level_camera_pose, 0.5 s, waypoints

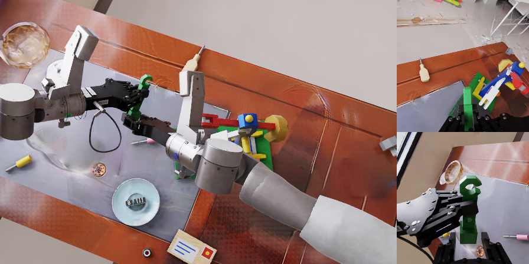R -133 877 314, -67 53 52, 70 69 20, 41. L -118 846 365, 78 51 36, 58 -39 -72, 12. Camera 1093, 0 95 31, 100 0 0
R467719328433553552570569520041 L470712341578551536558461428012

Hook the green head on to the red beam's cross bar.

R463722331433553552570569519039 L470712341578552536558461428000
